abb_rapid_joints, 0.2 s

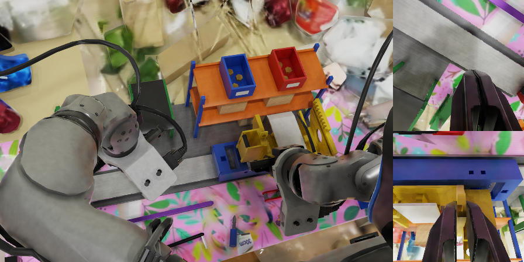R joints -65 -40 96 -27 -68 20 78, 231 -55 77, 50 -3 -86, 5 100 -1, 7. L joints -94 57 -118 20 5 -31 -36, 280 156 62, -1 -11 -99, -45 89 -9, 0. Camera 20 194 715, 40 -21 -89, -28 -95 10
T_ROB_R: MoveAbsJ [-65.3,-40.1,95.5,-27.5,-67.8,20.4,77.6], vmax, fine, tool0;
T_ROB_R: g_MoveTo 7.1;
T_ROB_L: MoveAbsJ [-93.8,56.9,-117.9,20.2,4.6,-31.0,-36.2], vmax, fine, tool0;
T_ROB_L: g_MoveTo 0.0;

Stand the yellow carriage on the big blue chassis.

T_ROB_R: MoveAbsJ [-65.6,-40.9,95.4,-28.6,-67.8,20.5,78.0], vmax, fine, tool0;
T_ROB_R: g_MoveTo 0.0;
